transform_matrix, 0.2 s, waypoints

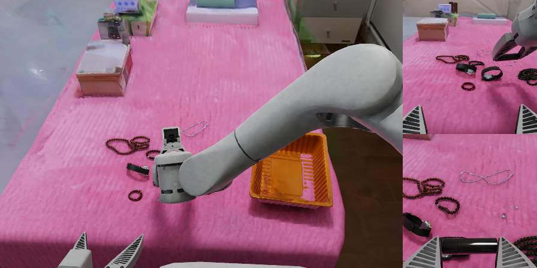R 562 134 93, 68 13 -72, 18 -98 0, 72. L 336 248 104, 92 -3 -39, -2 -100 3, 119. Camera -57 21 805, 72 5 -69, 5 -100 -2
right matrix: 0.707 0.183 0.683 0.562 0.133 -0.983 0.125 0.134 0.694 0.002 -0.720 0.093; gripper: 0.072
left matrix: 0.390 -0.019 0.921 0.336 0.023 -0.999 -0.030 0.248 0.921 0.033 -0.389 0.104; gripper: 0.119

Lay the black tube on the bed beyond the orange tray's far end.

right matrix: 0.704 0.165 0.691 0.585 0.119 -0.986 0.113 0.110 0.700 0.003 -0.714 0.103; gripper: 0.066
